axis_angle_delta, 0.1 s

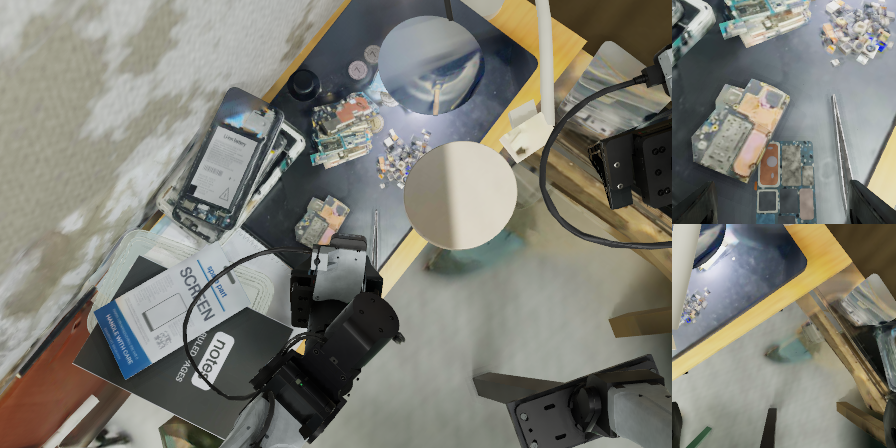R 278 -359 311, 48 -1 -87, 0 -100 1, 98. L 282 -47 79, 70 -31 -65, -40 -92 1, 64. Camera 178 -8 960, 17 -6 -98, -31 -95 0

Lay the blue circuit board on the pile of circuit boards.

left position: -0.1 0.0 -1.4; rotation: 0.69 -0.68 -0.23 2.2; gripper: 6.3
